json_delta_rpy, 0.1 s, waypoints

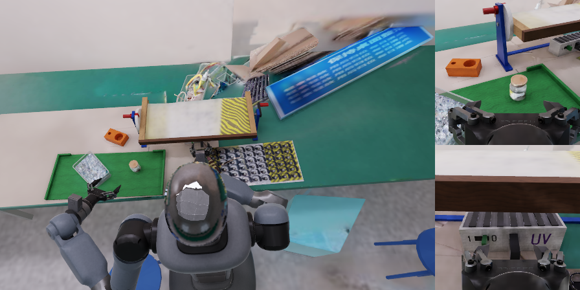R 543 21 51, 87 2 -50, 3 -100 0, 74. L 311 454 141, 78 -29 -55, -37 -93 -4, 103. Camera -116 -39 1245, 47 -3 -88, -6 -100 0

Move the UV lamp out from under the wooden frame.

{"right": {"position": {"x": 18.4, "y": -1.0, "z": -13.6}, "rotation": {"roll": -0.1, "pitch": -0.1, "yaw": -0.3}, "grip": 0.43}}
